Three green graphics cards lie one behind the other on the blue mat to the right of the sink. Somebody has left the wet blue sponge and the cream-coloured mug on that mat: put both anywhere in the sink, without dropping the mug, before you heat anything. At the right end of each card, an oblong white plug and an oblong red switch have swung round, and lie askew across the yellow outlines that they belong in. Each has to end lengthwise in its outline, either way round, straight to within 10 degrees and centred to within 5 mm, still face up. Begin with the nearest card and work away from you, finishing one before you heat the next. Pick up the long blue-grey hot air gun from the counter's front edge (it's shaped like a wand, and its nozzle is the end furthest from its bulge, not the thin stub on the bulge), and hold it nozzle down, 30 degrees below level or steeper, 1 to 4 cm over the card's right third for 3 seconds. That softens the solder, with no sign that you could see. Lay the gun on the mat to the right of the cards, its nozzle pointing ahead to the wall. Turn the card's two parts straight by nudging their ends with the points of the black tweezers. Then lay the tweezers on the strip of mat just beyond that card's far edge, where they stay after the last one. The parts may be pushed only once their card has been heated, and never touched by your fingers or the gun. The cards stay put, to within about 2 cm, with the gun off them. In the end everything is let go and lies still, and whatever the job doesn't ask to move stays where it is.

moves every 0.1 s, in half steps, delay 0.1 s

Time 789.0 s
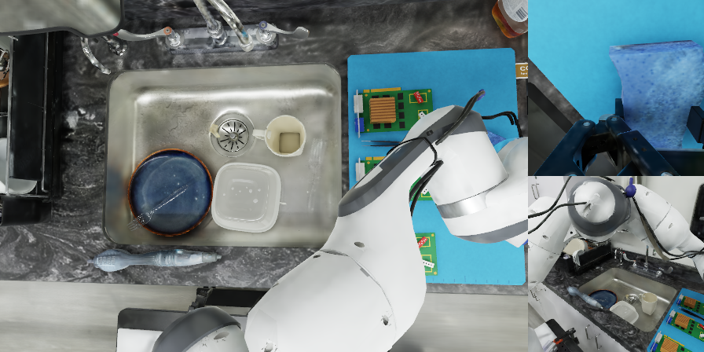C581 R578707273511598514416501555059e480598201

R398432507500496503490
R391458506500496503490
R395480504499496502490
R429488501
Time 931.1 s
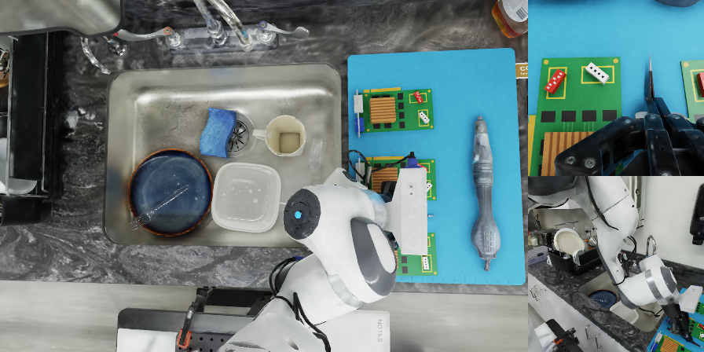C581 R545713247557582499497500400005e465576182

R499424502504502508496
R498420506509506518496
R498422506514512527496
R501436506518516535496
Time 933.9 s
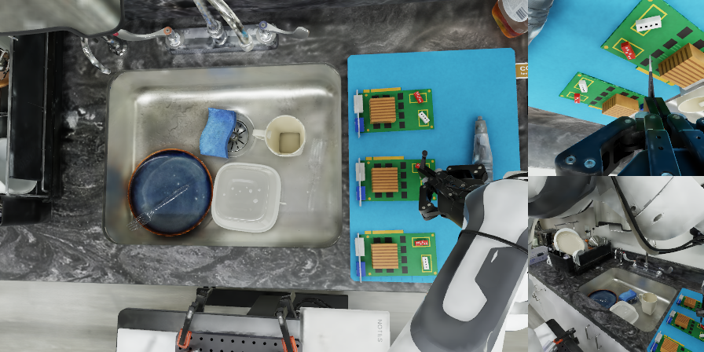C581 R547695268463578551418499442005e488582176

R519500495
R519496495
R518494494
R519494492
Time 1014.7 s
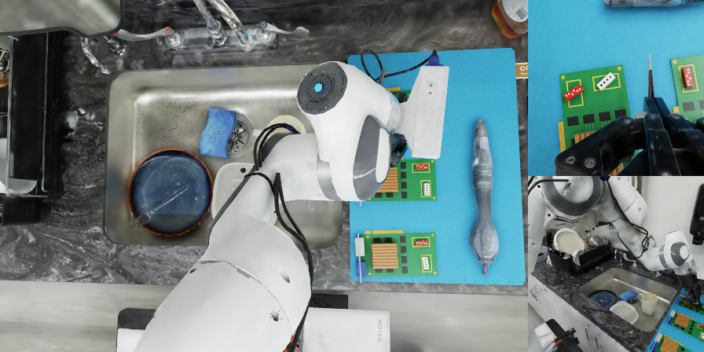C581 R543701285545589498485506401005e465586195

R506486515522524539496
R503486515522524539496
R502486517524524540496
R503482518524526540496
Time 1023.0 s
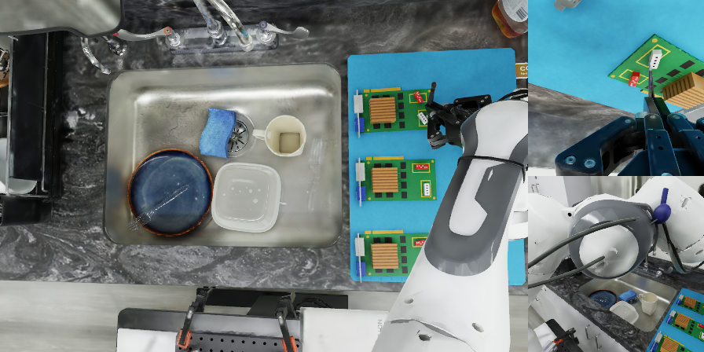C581 R553700298462576552418499442005e501601187

R496496492
R498496496
R500496497
R500496500
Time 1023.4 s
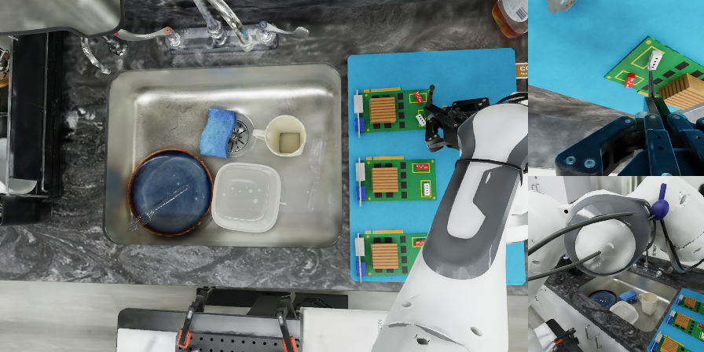C581 R552700297462576552418499443005e500599187

R502496501
R500496503
hold
hold
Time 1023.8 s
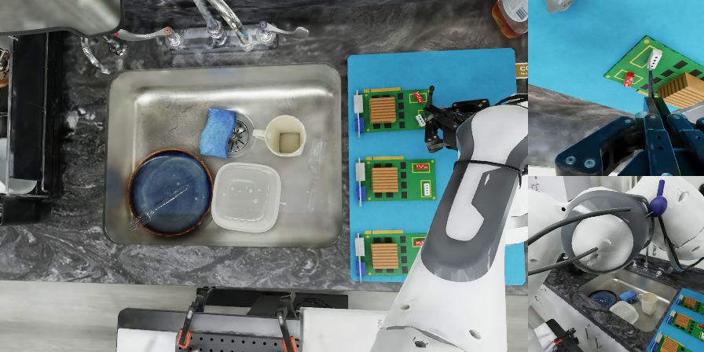C581 R552700297463576553418499443005e500598186

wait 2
R502500501
R502498501
R503494500
R503492497
R504488493
R503486490
R501486483
R501486477
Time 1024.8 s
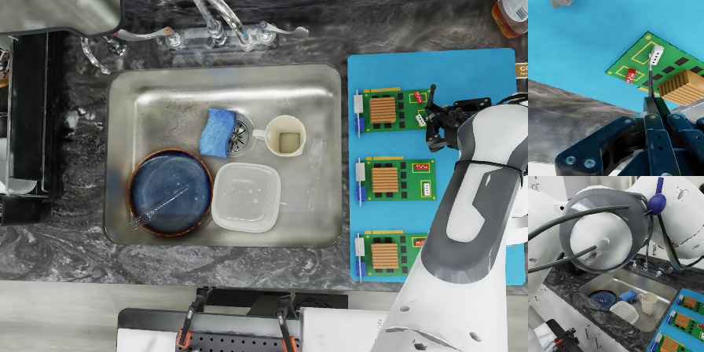C581 R552698297463576553418500443005e500598186

R499490473
R497492469
R496494471
R493494471
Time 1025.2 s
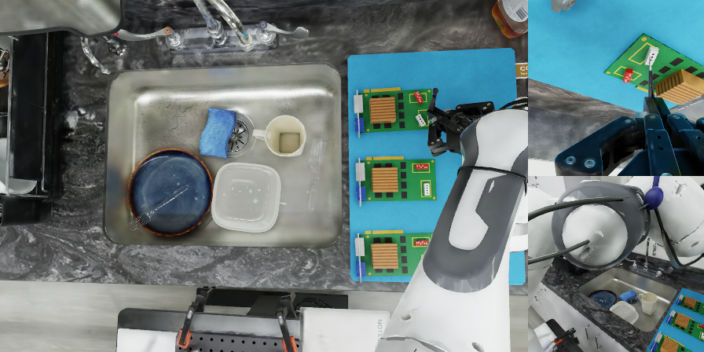C581 R553697295464576553417500444005e499596185

R492496478
R493498484
R496504492
R498508499
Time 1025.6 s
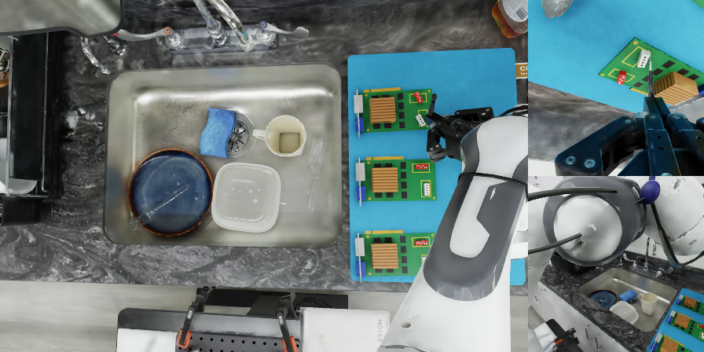C581 R552697293463576553418500443005e499594183

R502512504
R502514507
R504514508
R504516508
R504516508
R504516508
R501518508
R501518508
R502518510
R502514510
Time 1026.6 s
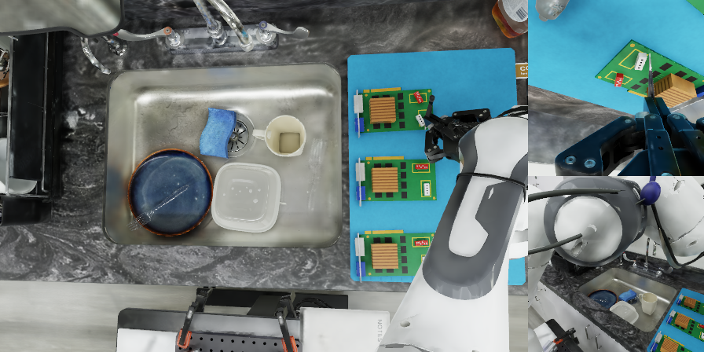C581 R551698292463576553418499443005e499595183

R504512508
R504510508
R504508508
R504508508
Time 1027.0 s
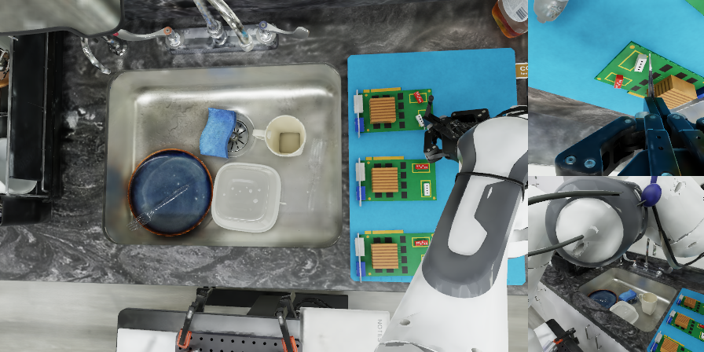C581 R551699293463576553418499443005e499595184

R505506507
R505502507
R506500505
R506498505
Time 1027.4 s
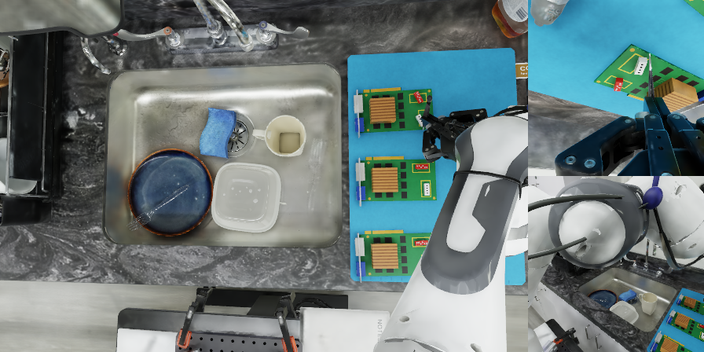C581 R551700293463577553418499443005e499595184

R505498504
hold
hold
hold
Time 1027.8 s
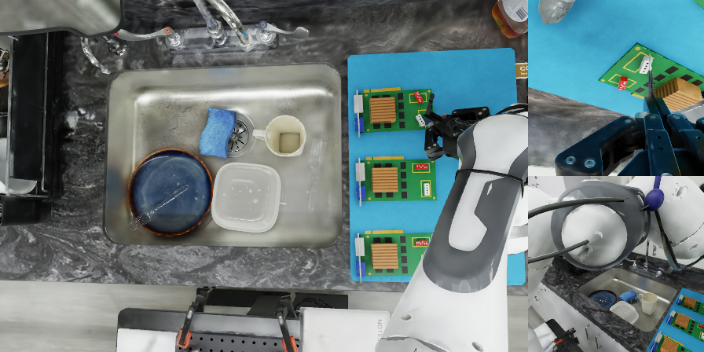C581 R552700294463576553418500443005e499596184

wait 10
R500498503
R499500507
R498500509
R498500506
R499502504
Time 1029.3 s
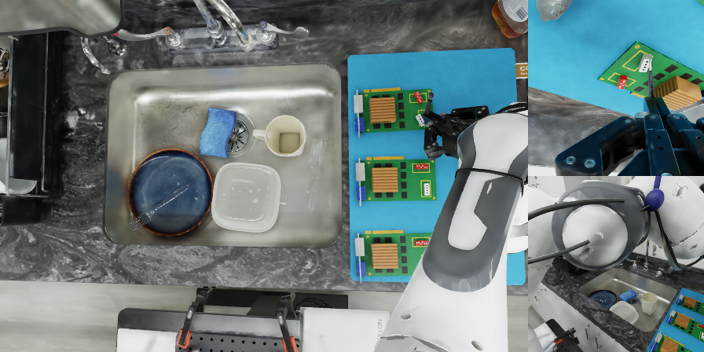C581 R551699294463576553418500443005e499596185

hold
R500502503
R499502504
R499502504
R499502504
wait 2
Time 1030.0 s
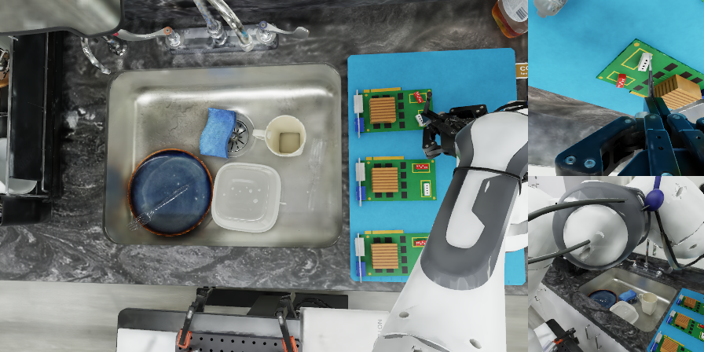C581 R551700295463576553418500443005e499596185

hold
hold
hold
hold
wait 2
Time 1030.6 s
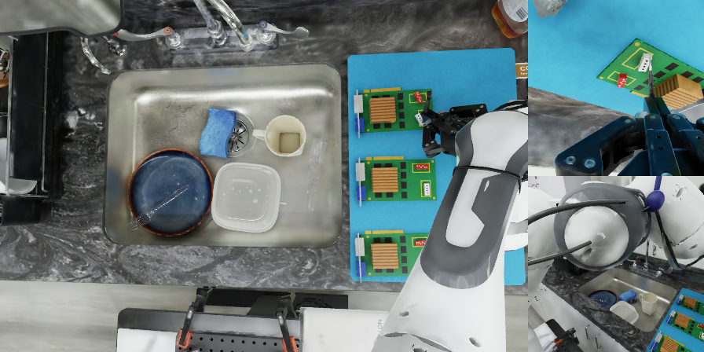C581 R551700295463576553418499443005e499597185

R501498496
R502494491
R501490486
R501486483
R496480483
R491476482
R486470486
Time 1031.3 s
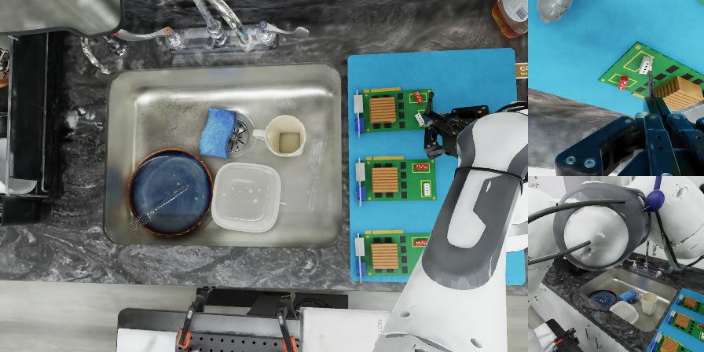C581 R552700294463576553417499444005e499596185

R480468486
R473468488
R465470489
R461474491
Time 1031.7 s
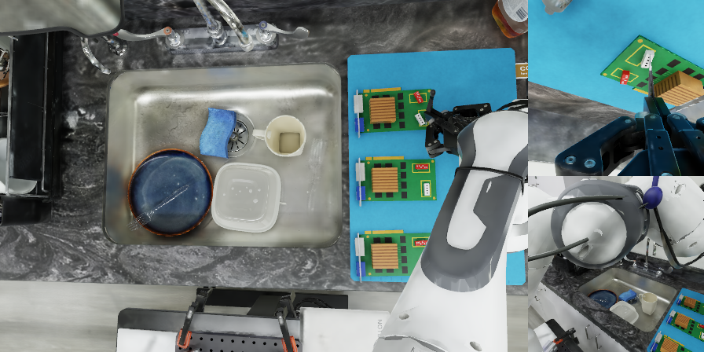C581 R552698295464576553417500444005e499596185

R458480491
R461486491
R464490491
R468494492
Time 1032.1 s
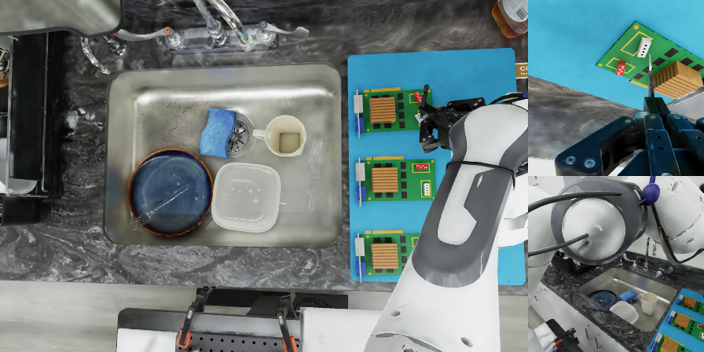C581 R549697297463576553418499443005e497595185

R472498493
R477500494
R480502496
R486502499
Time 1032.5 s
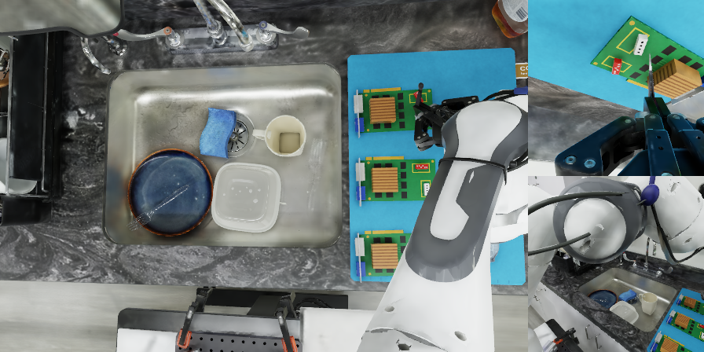C581 R547697298463577552418499443005e497595186

R490504502
R493508502
R497512503
R497512503
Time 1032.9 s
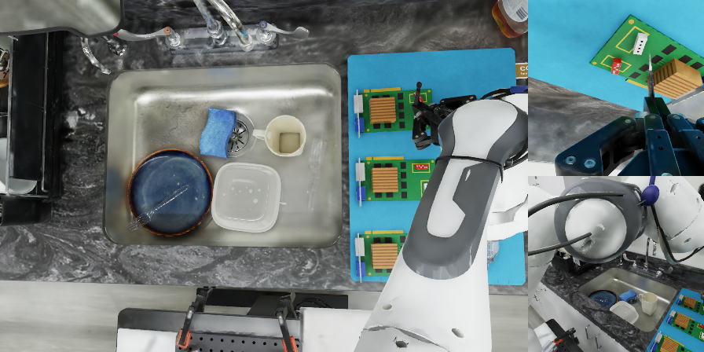C581 R546698298463577552418499443004e497595186

R497512503
R497506503
R496502505
R498498506
